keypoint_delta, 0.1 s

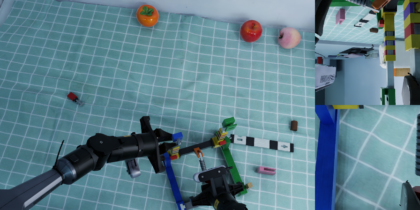R 146 967 196, -17 82 55, 96 0 29, 16. L 44 830 275, 82 50 26, -29 -3 96, 12. Camera 1022, 0 91 42, 100 0 0

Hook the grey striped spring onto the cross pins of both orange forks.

R500502498517498509486497499 L500500500503500489496500512
